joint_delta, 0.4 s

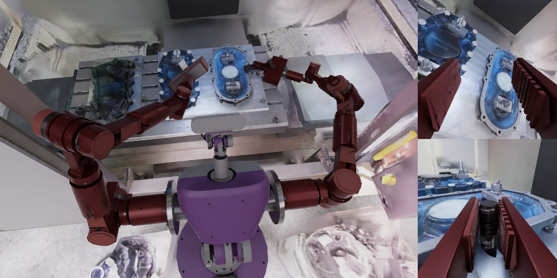R joints 37 68 -50 -35 61 -62 56, 774 -282 111, 50 87 -1, 87 -50 1, 14. L joints 75 -99 -118 -101 -77 22 -148, 578 67 333, 85 -10 -52, 21 -84 50, 41. Camera -166 48 1099, 45 -3 -89, -10 -99 -2

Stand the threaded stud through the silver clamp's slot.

R494502500503500499501523 L500500500500500500500499
